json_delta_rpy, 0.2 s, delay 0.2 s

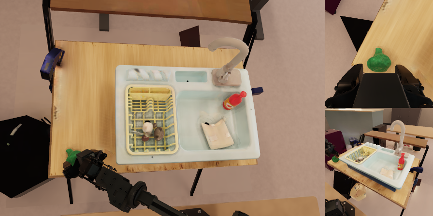R 220 296 67, 31 36 -88, 43 -88 -21, 50. Camera 158 244 775, 25 -22 -94, -10 -97 20

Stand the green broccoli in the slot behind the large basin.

{"arm": {"position": {"x": 0.8, "y": 0.3, "z": 0.3}, "rotation": {"roll": 0.1, "pitch": -0.1, "yaw": -0.1}, "grip": 0.99}}
